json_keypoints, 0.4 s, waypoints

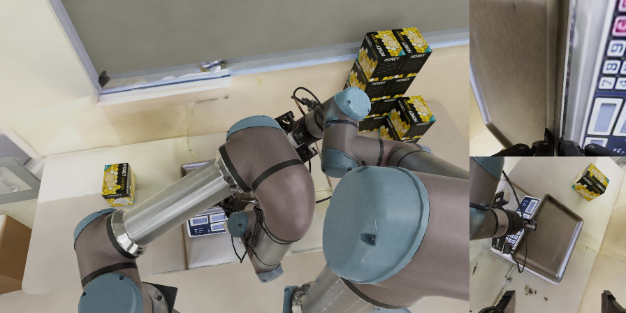R 491 -75 512, 20 40 -90, 69 59 42, 88. L 434 119 143, 39 67 -63, -73 -20 -66, 5. Camera -53 23 1322, 52 5 -85, 9 -100 0
{"right": {"points": [466.7, -122.3, 619.1, 453.6, -106.4, 489.2, 527.8, -42.8, 534.0]}, "left": {"points": [387.4, 38.6, 218.6, 425.1, 116.9, 134.9, 443.2, 121.7, 151.3]}}

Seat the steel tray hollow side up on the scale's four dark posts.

{"right": {"points": [468.3, -121.6, 620.0, 453.8, -106.9, 490.1, 528.4, -42.9, 533.5]}, "left": {"points": [389.2, 33.9, 216.0, 428.5, 112.1, 133.2, 443.1, 116.0, 146.3]}}
